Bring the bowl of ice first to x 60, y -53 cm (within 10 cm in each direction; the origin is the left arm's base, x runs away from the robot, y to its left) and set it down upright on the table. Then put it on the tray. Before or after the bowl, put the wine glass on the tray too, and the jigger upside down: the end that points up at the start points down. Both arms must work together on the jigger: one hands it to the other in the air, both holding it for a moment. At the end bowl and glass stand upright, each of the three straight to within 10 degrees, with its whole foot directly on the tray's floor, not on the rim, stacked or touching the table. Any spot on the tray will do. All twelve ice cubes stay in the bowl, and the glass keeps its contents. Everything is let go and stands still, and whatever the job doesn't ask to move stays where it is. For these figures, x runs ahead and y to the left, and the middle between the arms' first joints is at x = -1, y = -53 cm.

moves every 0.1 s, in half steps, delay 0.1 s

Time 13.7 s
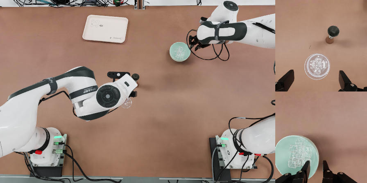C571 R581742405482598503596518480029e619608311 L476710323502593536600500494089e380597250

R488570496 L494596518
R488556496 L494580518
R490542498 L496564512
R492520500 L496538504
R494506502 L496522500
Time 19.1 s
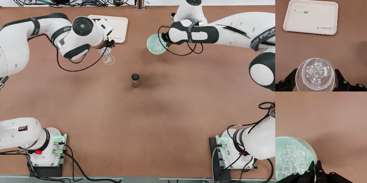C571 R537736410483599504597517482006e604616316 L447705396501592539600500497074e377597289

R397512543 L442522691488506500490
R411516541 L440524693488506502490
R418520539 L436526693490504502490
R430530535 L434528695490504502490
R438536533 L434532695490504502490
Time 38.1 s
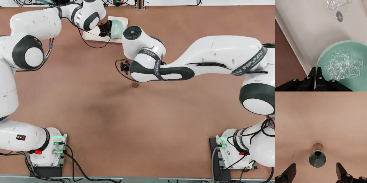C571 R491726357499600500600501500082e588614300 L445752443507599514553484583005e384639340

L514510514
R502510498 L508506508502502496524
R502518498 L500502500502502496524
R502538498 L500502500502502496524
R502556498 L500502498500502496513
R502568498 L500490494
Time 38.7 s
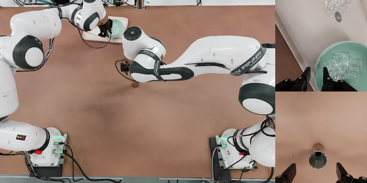C571 R491729357499600500600501500082e587615301 L445753443508599515554483583029e384639340

R502572498 L498480492
R502560498 L496460490
R502546498 L494440486
R502526498 L490418482
R504510498 L486406474
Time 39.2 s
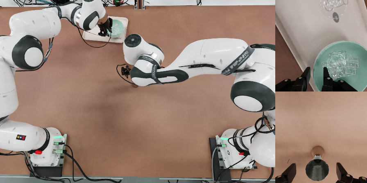C571 R490739357499600500600501501082e584618303 L446748445509598516553481583029e383637339

R504502498 L484416466
R504500498 L484430464
R504500498 L486454464494502500500
R504500498 L490476466494502500500
R504500498 L492488470494502500500
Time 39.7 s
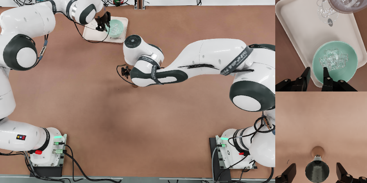C571 R490740357499600500600501500082e584619303 L445737444509598517553481582029e382631336

R504500498 L494494472494502498500
R504500498 L494492474494502498500
R504500498 L494490476
R504498498 L494488480
R502498498 L494488484
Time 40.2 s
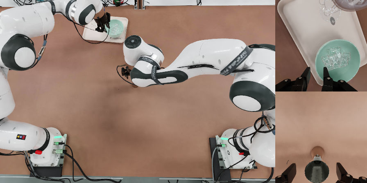C571 R491740356499600500600501500082e584619303 L444737442509598515554482582029e382630336

R502496500 L496492490
R502496500 L498496496
R502496500
R502496500 L502504502
R502496500 L502504504
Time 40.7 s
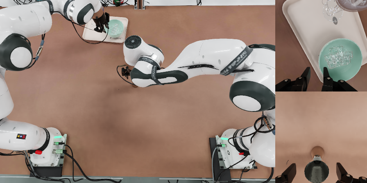C571 R490740356499600500600501500082e584619303 L443736440509599514554483582029e381628334

R502496500 L502504504
R502496500 L502504504
L502504504
L502504504
L502504504
L502504504
L502504504
L502502506
L502502506
L502500506
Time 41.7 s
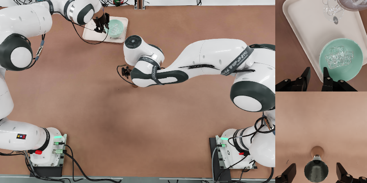C571 R491740356499600500600501500082e584618303 L443736440509599514554483582029e381628335

L502500506
L502498506
L502498506
R500500500500500500460 L502498506502500500540
R500500500500500500460 L502500504500500500540
R500500500500500500460 L502502504500500500540
R500500500500500500460 L502502502500500500540
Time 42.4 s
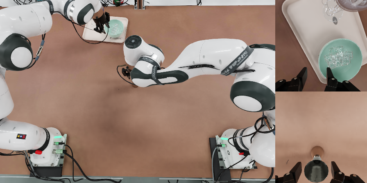C571 R491740356499600500600501500047e584618303 L444736440509599514554483583056e381628335

R500500500500500500460 L502500500500500500533
R500500500500500500460 L502500498500500500520
R500500500500500500460 L502498498500500500508
hold
hold
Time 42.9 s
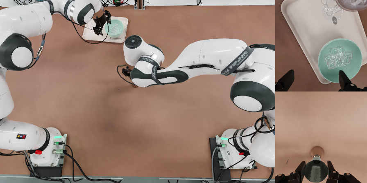C571 R491740356499600500600501500047e584618303 L444736441510598514554483583089e381629335

hold
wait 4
R500480502 L500494494504502496500
R500460504500500504490 L502490488508504492500
R502432522498500518490 L506482474518510482500
R506412538498500534490 L503476454522514474500
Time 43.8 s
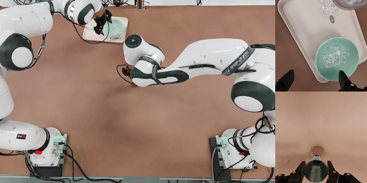C571 R490736358498600501600502500047e587616303 L446735442514597518554477581089e379627334

R511416554497498554490 L499464432528518464500
R517430564495496566490 L495456414531522460500
R521448568497496570490 L493450404535524458500
R521462572499498570490 L495452398537524458500
R515466572499498570490 L499452398537524458500
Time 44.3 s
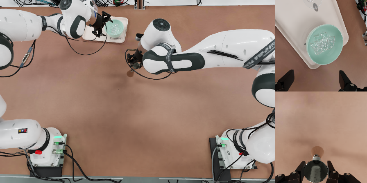C571 R492723371460592500592540499047e600610305 L450728435543583534553446565089e365621330

R509466572501498572490 L503454402537524456500
R503462578501500574490 L511452410539524453500
R495462586501500576490 L521450420539524447500
R489464594499502578490 L533444426541526443500
R485460602499502580490 L539436429541526439500
